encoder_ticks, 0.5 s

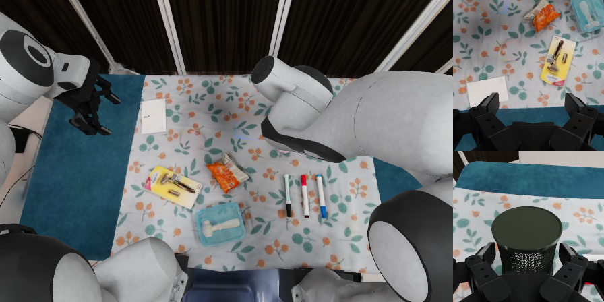R joints 19 12 1 -129 -46 120 90, 496 -205 159, 6 -64 -77, -99 -11 1, 81. L joints 38 -16 -10 -138 -21 110 82, 388 379 282, -2 -34 -94, -100 -1 2, 85. Camera 98 36 890, 35 5 -94, 11 -99 -2
2264,2187,2055,575,1522,3412,3067,81,2484,1869,1931,478,1807,3301,2986,85

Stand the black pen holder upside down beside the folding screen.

2319,2325,2025,655,1380,3273,3199,42,2525,1791,1926,433,1982,3376,2941,85
